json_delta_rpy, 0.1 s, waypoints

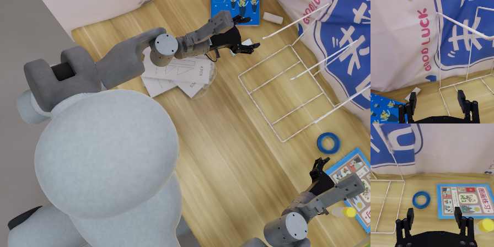R 466 -219 199, 82 13 -56, 15 -99 -1, 71. L 463 219 192, 95 -16 -27, -17 -99 -1, 71. Camera 108 -74 1235, 8 14 -99, 88 -47 0

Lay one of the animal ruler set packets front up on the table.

{"left": {"position": {"x": -11.3, "y": -0.6, "z": -19.2}, "rotation": {"roll": 1.4, "pitch": 5.1, "yaw": -1.8}, "grip": 0.76}}
